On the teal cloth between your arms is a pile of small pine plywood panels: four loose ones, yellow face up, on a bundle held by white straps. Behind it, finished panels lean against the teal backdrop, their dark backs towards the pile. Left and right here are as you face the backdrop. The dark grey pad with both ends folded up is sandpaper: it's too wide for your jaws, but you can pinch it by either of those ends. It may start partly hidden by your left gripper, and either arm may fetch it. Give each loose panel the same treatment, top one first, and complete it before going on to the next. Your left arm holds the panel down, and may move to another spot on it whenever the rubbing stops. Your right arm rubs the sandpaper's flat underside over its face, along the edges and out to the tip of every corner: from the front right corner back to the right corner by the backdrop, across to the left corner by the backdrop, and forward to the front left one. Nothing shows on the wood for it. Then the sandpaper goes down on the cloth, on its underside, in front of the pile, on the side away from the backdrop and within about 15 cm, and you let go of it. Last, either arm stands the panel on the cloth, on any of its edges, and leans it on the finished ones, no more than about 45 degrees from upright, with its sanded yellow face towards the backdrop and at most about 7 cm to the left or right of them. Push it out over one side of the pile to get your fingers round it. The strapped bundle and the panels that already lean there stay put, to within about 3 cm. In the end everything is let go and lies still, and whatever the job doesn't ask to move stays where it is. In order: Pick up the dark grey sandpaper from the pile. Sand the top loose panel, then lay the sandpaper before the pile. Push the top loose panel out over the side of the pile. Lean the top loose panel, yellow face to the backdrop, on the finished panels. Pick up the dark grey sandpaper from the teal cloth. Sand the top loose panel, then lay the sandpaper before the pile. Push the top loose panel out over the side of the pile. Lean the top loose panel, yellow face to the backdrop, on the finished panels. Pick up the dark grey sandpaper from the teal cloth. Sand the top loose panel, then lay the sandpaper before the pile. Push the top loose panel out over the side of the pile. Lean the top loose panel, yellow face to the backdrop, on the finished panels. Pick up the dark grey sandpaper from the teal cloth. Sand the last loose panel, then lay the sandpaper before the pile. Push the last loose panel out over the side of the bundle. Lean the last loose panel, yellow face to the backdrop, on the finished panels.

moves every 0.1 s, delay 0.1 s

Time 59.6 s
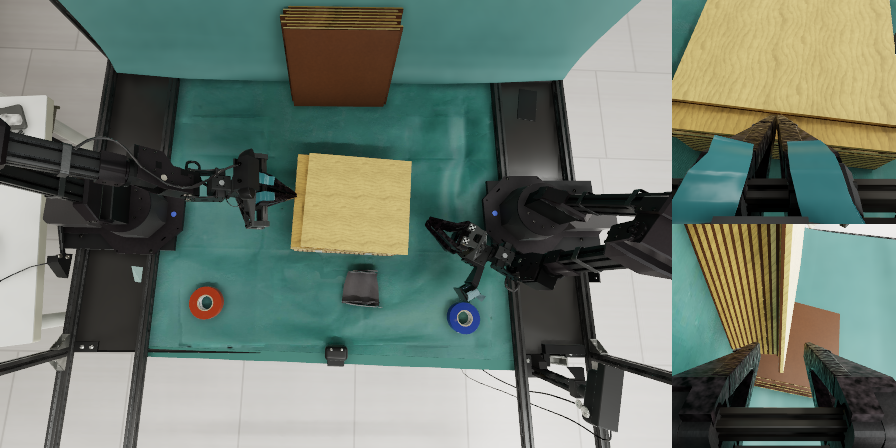C580 R555677278413512548485401499034 L482673291585552506506501400000

L505516504
L503510504
L501504503
L500501503
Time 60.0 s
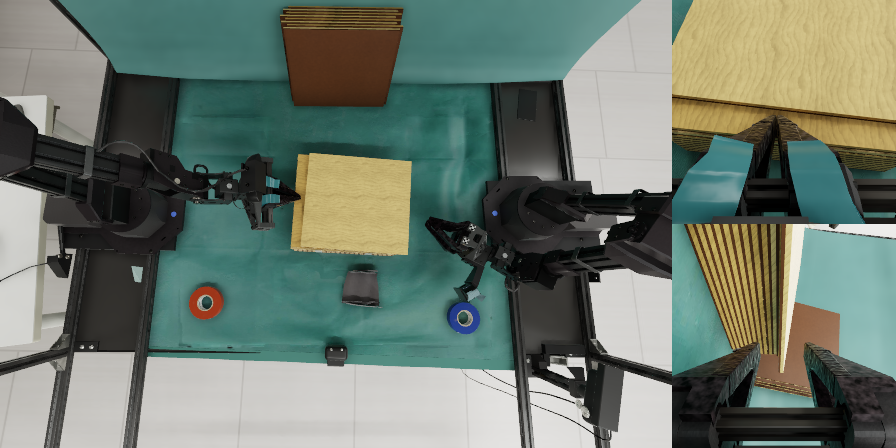C580 R555677278413512548485401499034 L483677291585552506506502400000

L500501504
L500500504
L500500503
L500500503
L500500503
L499500503
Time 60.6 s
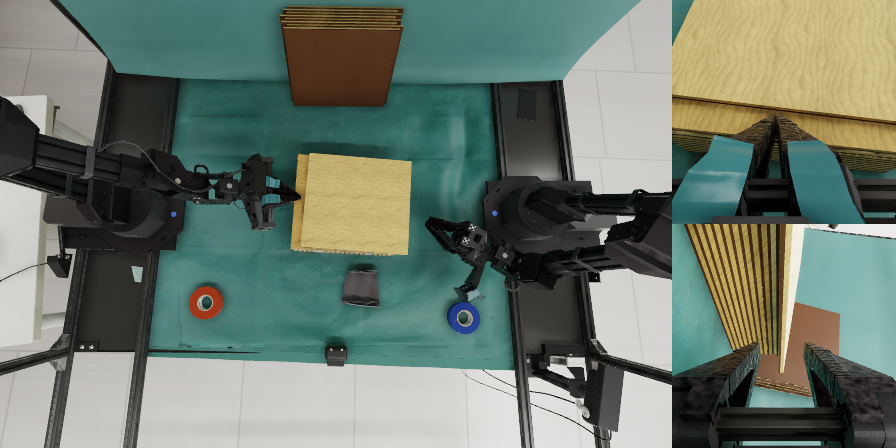C580 R555677278413512548485401499034 L483677291585552506507501400000

hold
hold
hold
hold
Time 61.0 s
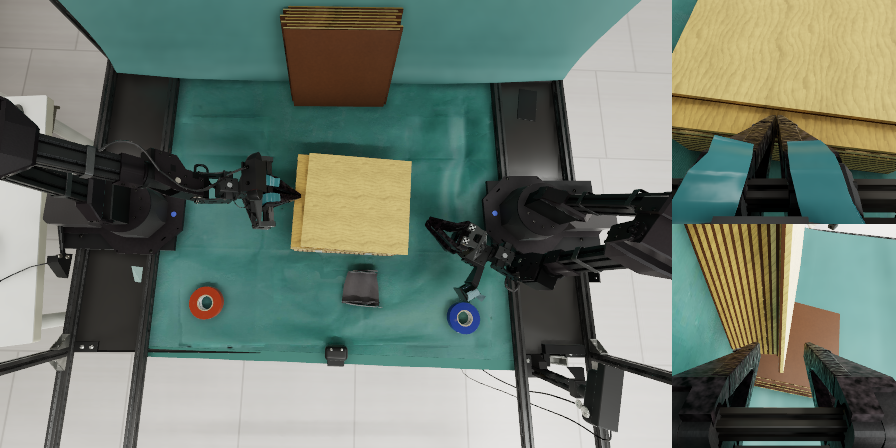C580 R555677278413512548485401499034 L483677292585552507507501400000

L507500499
L514500498
L520500497
L522500496
L521500495
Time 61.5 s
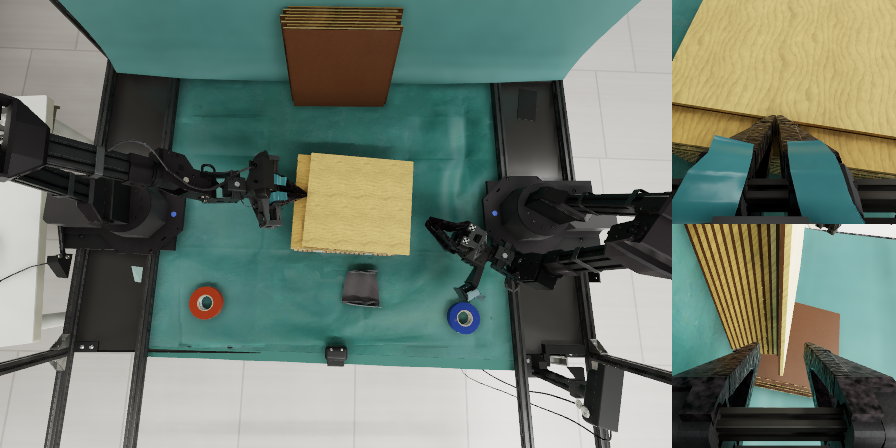C580 R555677278413512548485401499034 L489677293586551508509500400000

L519501494
L512502493
L506502494
L502503494
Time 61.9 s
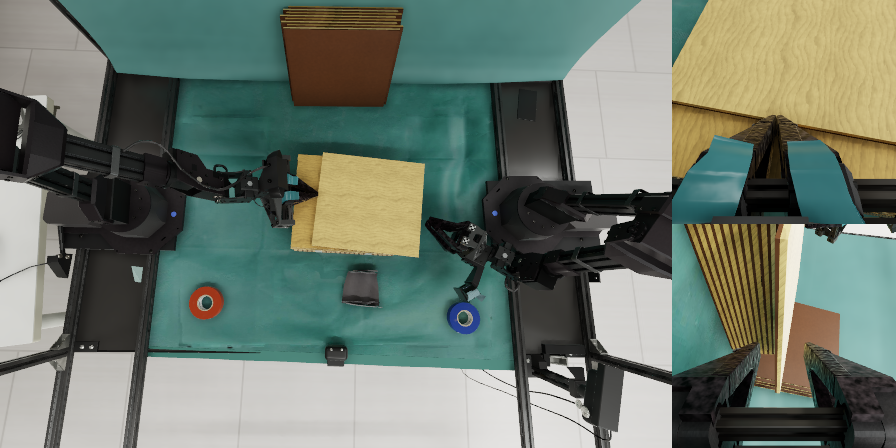C580 R555677278413512548485401499034 L493677293586551508510500400000

L501502494
L501502494
L501502494
L500502495
L500501495
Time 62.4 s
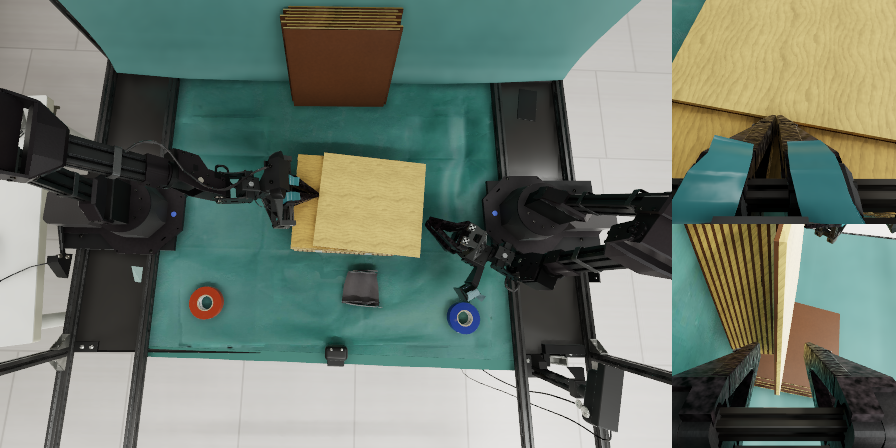C580 R555677278413512548485401499034 L494677292585551508509501400000

L500500496
L500500497
L501499498
hold
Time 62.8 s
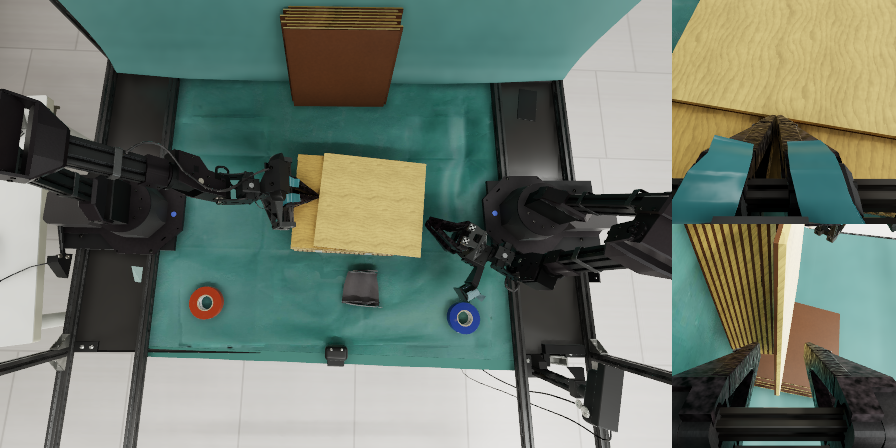C580 R555677278413512548485401499034 L494677292585552507508501400000

hold
hold
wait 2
L495495501500499499500
L491490502500499498500
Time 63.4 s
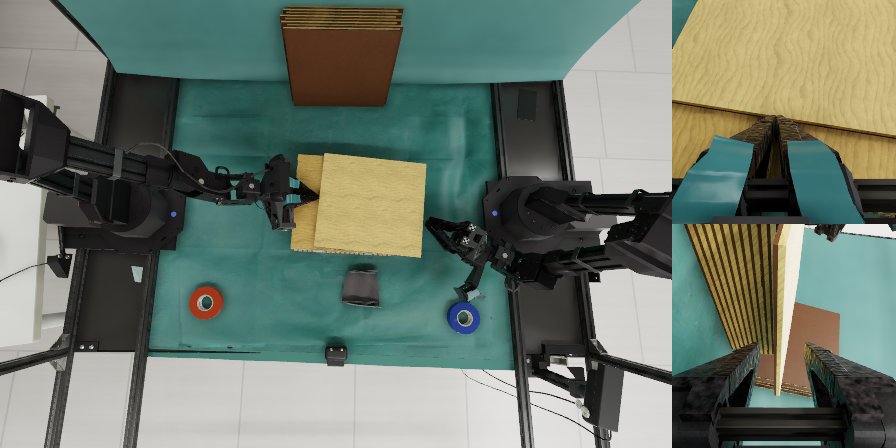C580 R555677278413512548485401499034 L494677291585552507508501400000

L481484498499496495514
L473483496499494494507
L468484486499491493513
L475491488499492496509
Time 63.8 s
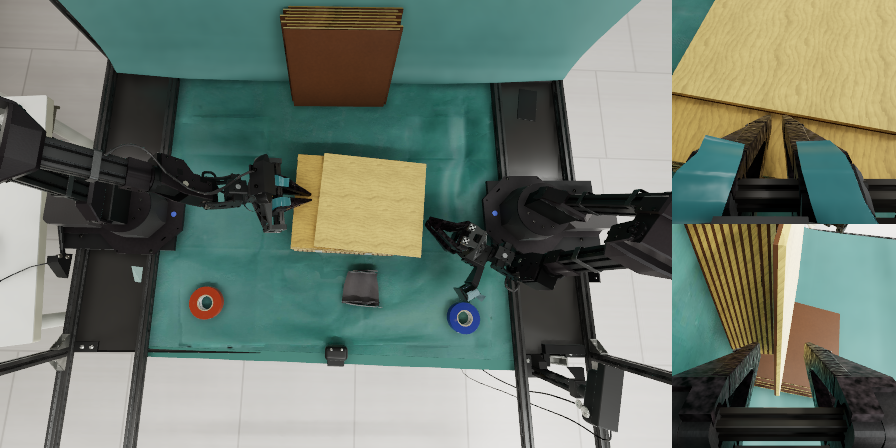C580 R555677278413512548485401499034 L487671289588545512513501401010

L471495482499489496507
R494500499 L467495481499485499513
R487500499500501500500 L463493474500484502512
R479500499500503500500 L466496478498485506514
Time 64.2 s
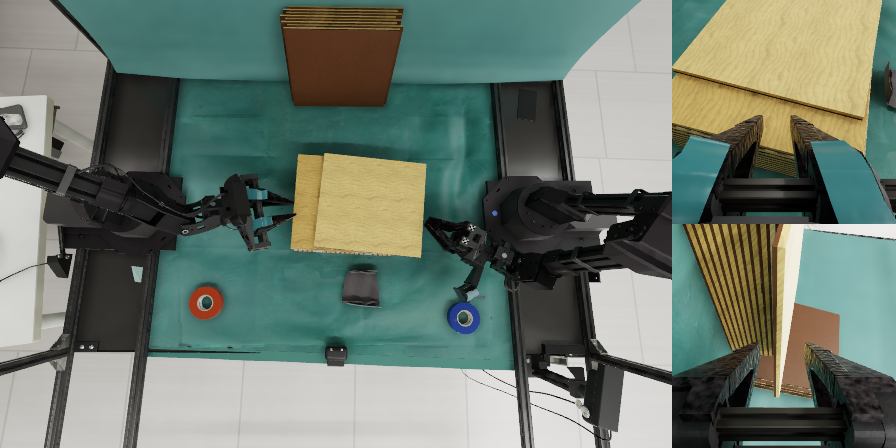C580 R553677278413512548486401499034 L478667279588542524525502403027

R474501498 L470499485497486508509
R477502498500502499500 L481499493496488507507
R481502498 L488497496496491505500
R489501497500500500486 L494498500497494503500
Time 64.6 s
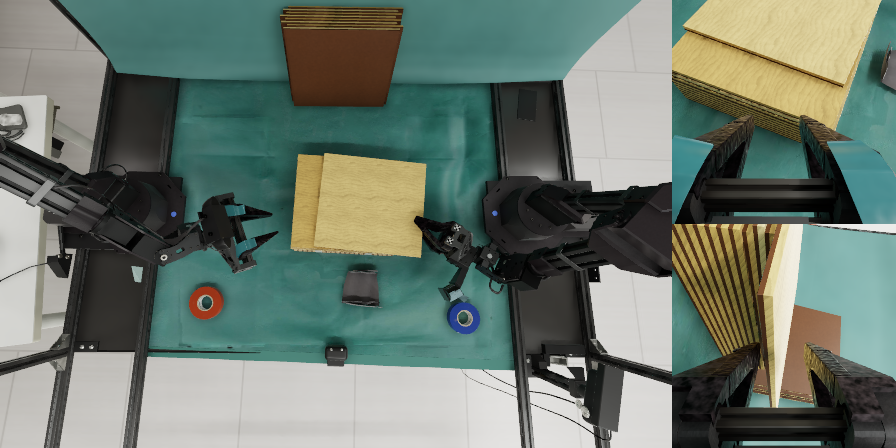C580 R546677278415513551485401500034 L470667274580550533537503407037

R494502497501500500486 L498498501499497501500
R497501497501500500492 L500499502
R498501498 L501499502
R498501499 L501499502
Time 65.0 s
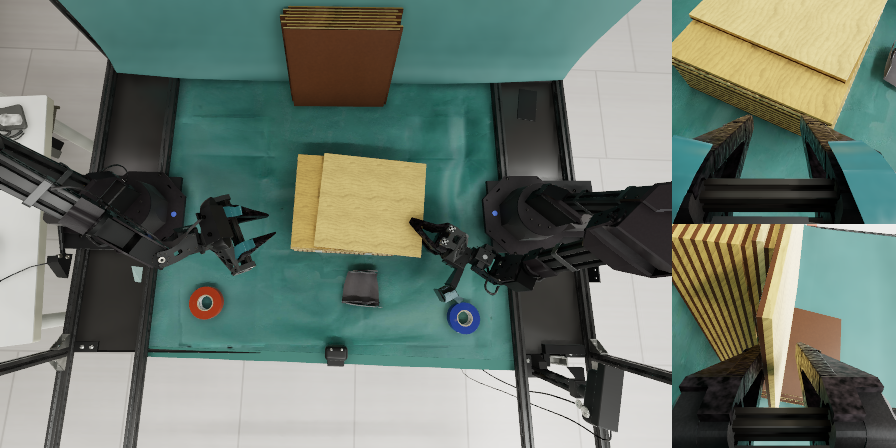C580 R545677278415512551486401500021 L470667274578552534539502408037

R498501499 L501499502
R499500500500500499479 L501499502
R499500499500500500479
R500500499500500500492
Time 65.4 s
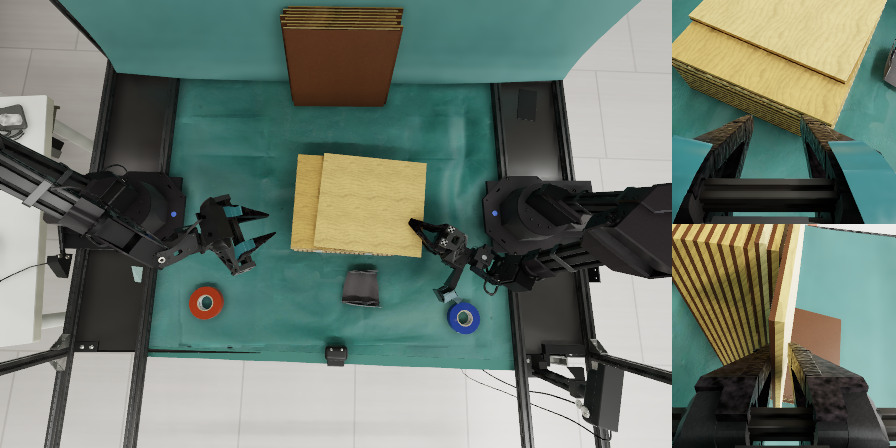C580 R544678278415512552485401499007 L470666274579551534539502408037

R499500499500500500494
R500499499500500500494
R500500500500499500494
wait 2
R501493500500500502494
R501485500501500505494
R500476501501500509494
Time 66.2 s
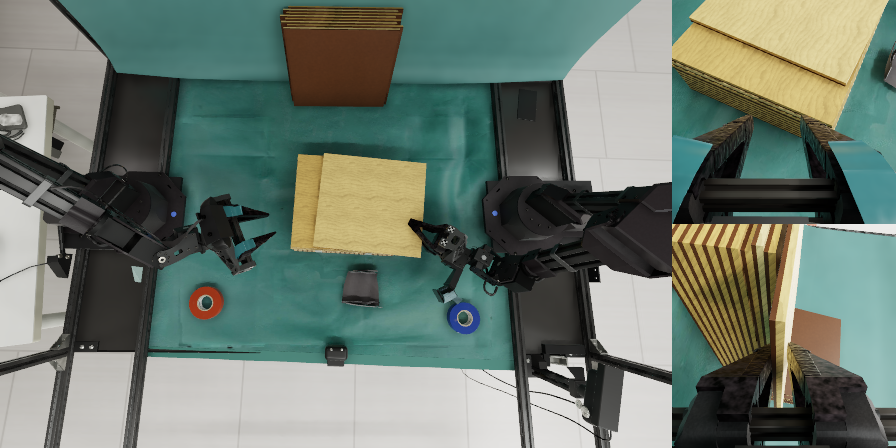C580 R544676278415511552487401500007 L470666274579551535539502408037

R501470501502500511494
R501473500501500510495
R501478499501499509494
R501486499501499506494
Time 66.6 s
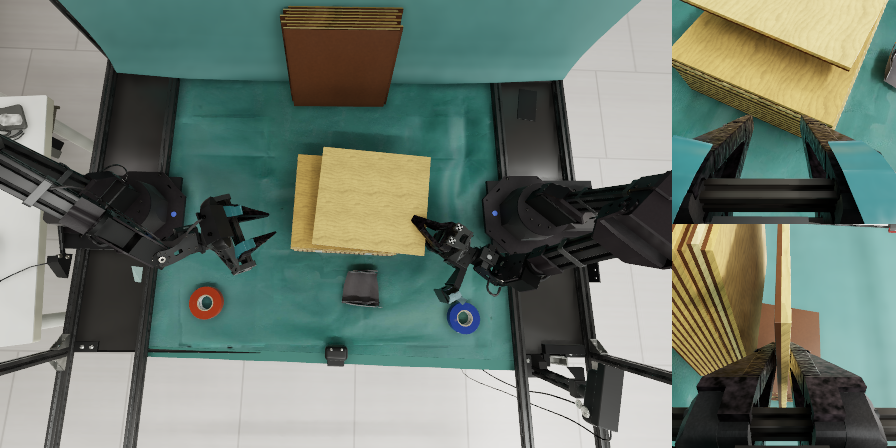C580 R544668278415501553498400498007 L470666274579551535539502408037

R501492499500499503494
R502496500
R502496500
R501497499
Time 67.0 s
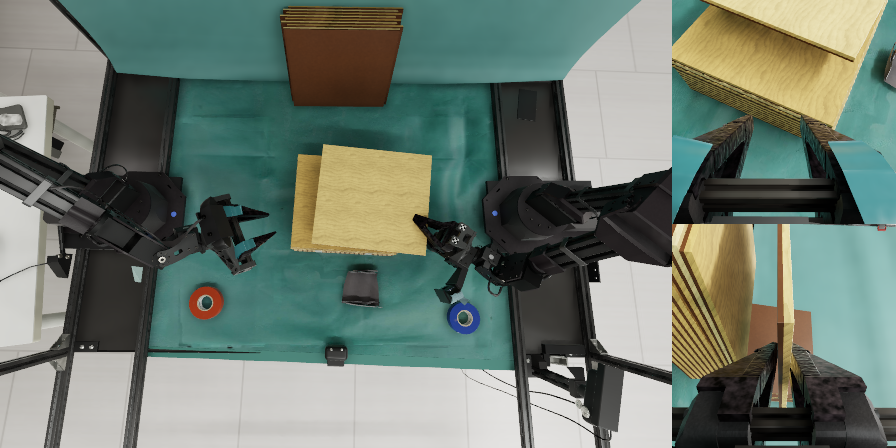C580 R544667278415499552500400498007 L470666274579551535539502408037

R501497498
R501498499
hold
hold
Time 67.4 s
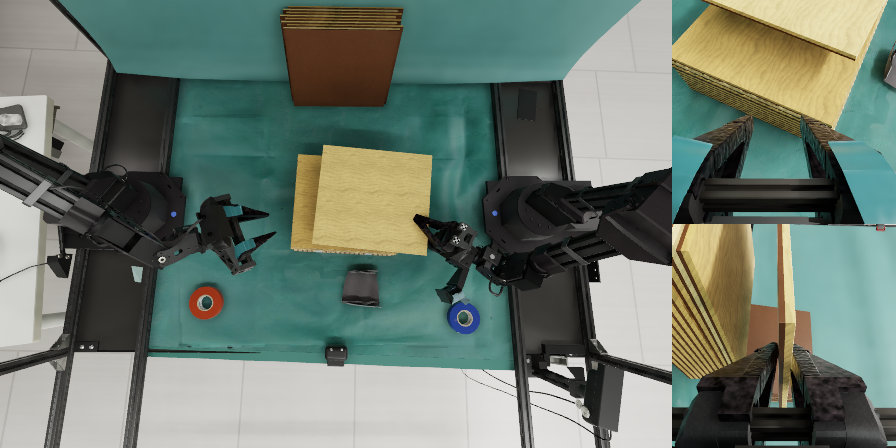C580 R544666278415499552500400498007 L470666274579551535539502408037

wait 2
R498498505498500500494
R495497509496500500495
R490494519492500500495
R486493527489501500495
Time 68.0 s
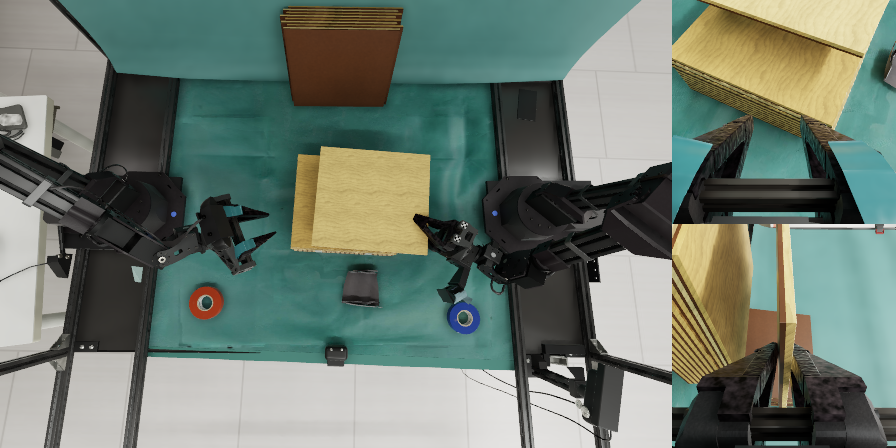C580 R543665279413501550501400503007 L470666274579551535539502408037

R480489536485501501494
R477487540482500501495
R475487545480500501495
R475488548478499501494
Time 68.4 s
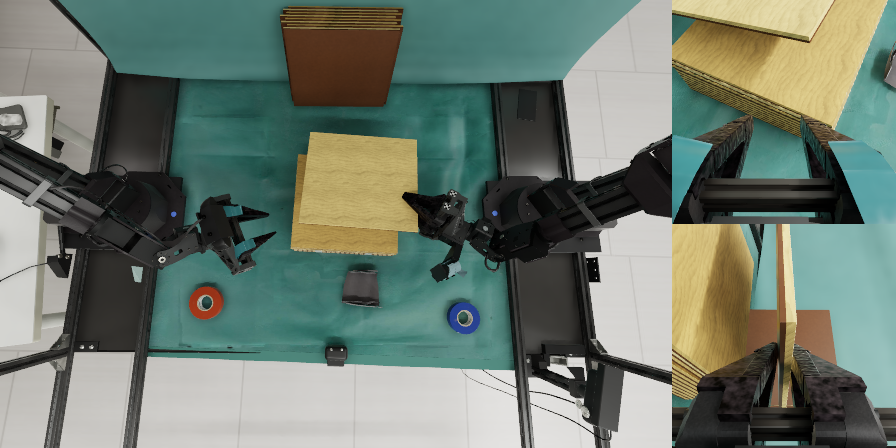C580 R536661293414511549502403524007 L470666274579551535539502408037

R477492550478499501495
R479494550478499501494
R482499549479499501494
R485503549481498501494
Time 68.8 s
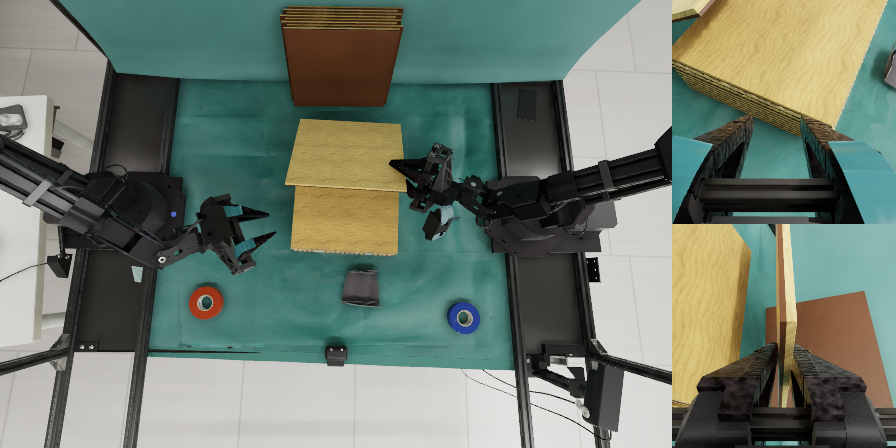C580 R530661310413524544503415553007 L470666274579551535539502408037

R488505550482498502495
R489508550483499501494
R491508550482499500495
R492504550481499500495
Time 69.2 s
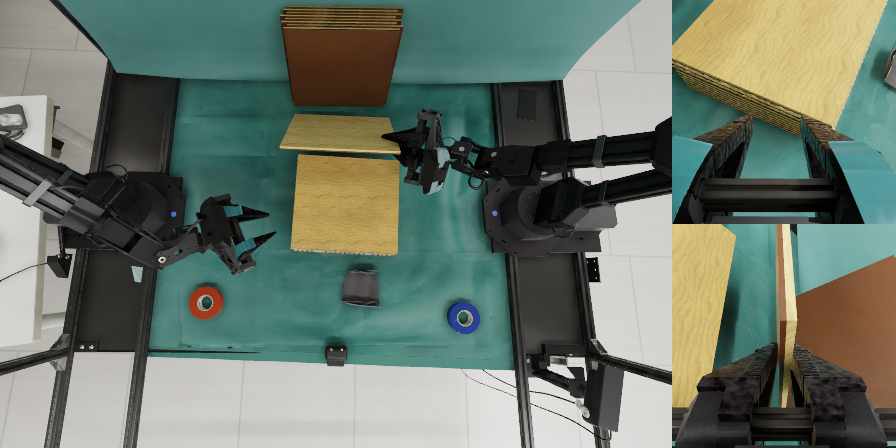C580 R527664325412532534505433575007 L470666274579551535539502408037

R495495548480499500495
R498489546480499500495
R499487544480499500495
R500487543480499500495
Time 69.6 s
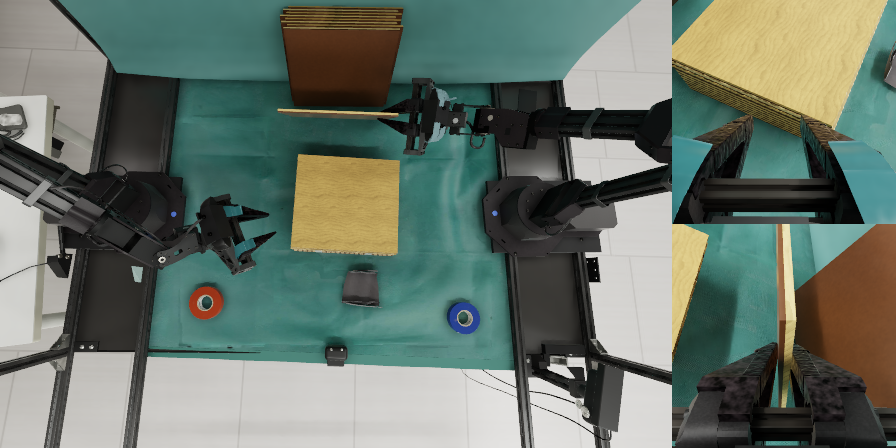C580 R526663338411540521505462592007 L470666274579551535539502408037

R500488542479500501495
R501489542479500502495
R501491541480500502495
R501493541481501502495
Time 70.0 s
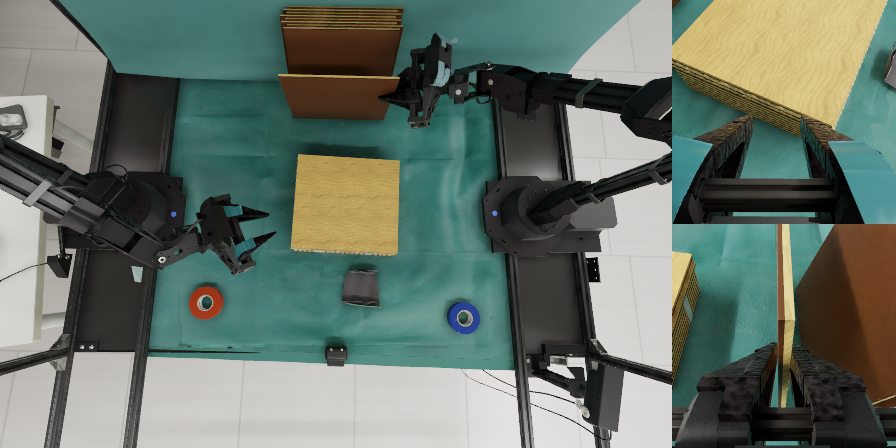C580 R527661349410544507504493600007 L470666274579551535539502408037

R501495537485501502495
R500497533488501502495
R500501524494502502495
R500505518498502502495
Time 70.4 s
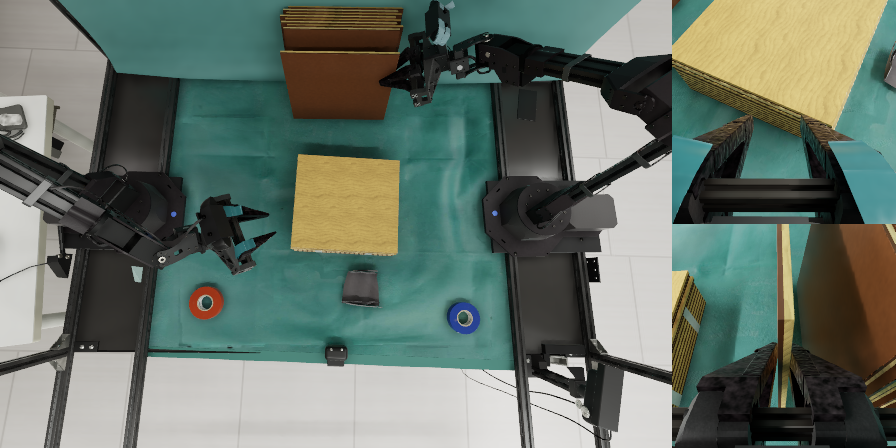C580 R527662356410544498503512599007 L470666274579551535539502408037

R499503514501502501494
R499500512502502501494
R499500511503502501495
R499500510503502500495
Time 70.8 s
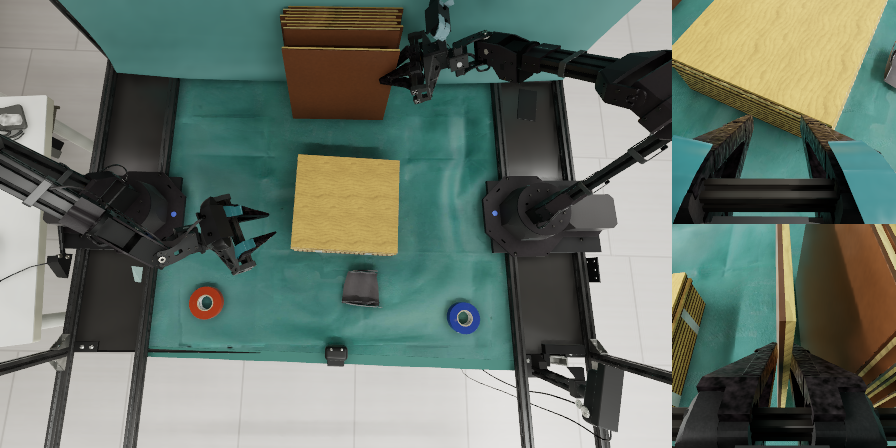C580 R527663357410543497503513599007 L470666274579551535539502408037

R500500510502502500495
R500500510502502500495
R500500509502502500495
R500500507
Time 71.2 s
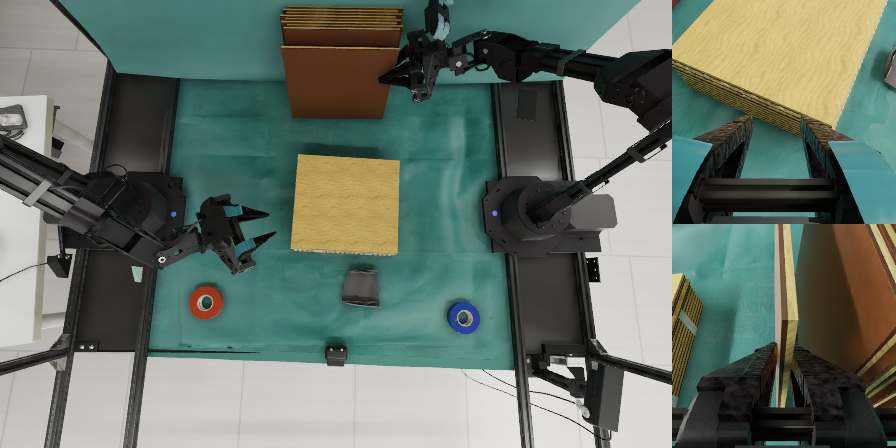C580 R527663358410543498504513599007 L470666274579551535539502408037

R501500505
R501500503
R500500502
R501500502
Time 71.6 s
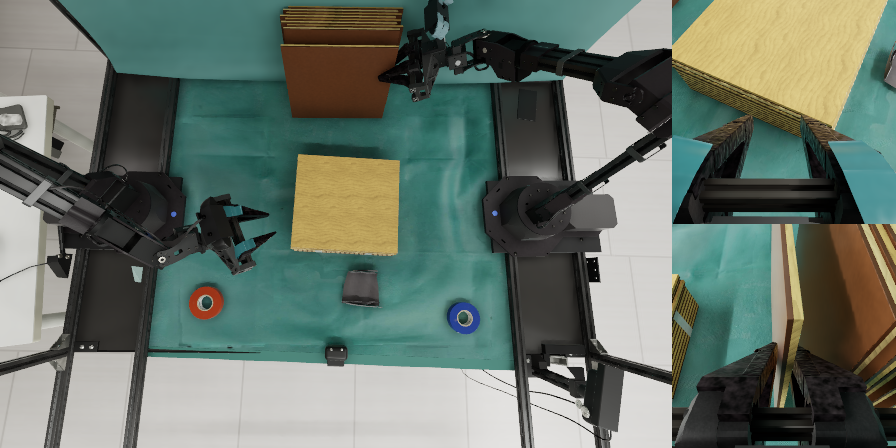C580 R527663359410543499505512599007 L470666274579551535539502408037

hold
R501500502
hold
R501500499500501500514
R501500497500501500507
R500499496499500500505
R500499496
R500498495
